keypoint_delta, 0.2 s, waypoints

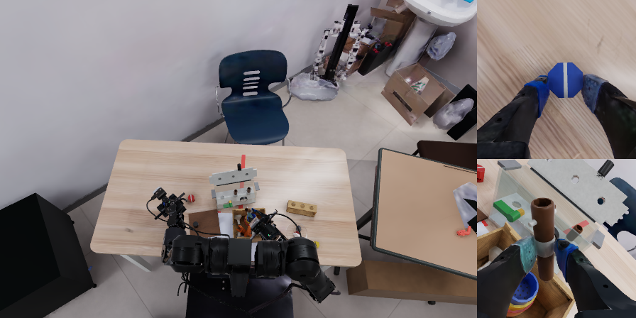R 59 1178 428, -59 20 79, 65 -46 60, 16. L -329 1287 505, -45 79 42, 69 0 73, 29. Camera 1324, 1 86 50, 100 -1 0

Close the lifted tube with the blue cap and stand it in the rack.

R500500500509494508491506492 L501498488490500489510499510
